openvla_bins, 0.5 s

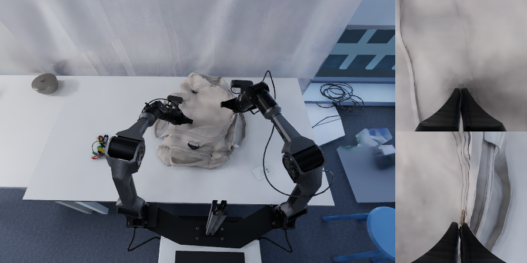R 163 -96 915, -15 16 97, 99 1 15, 2. L -63 -52 1013, 46 15 88, 84 24 -48, 0. Camera 945, -1 -51 -86

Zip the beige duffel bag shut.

121 85 148 155 125 81 0 127 126 128 129 128 127 0
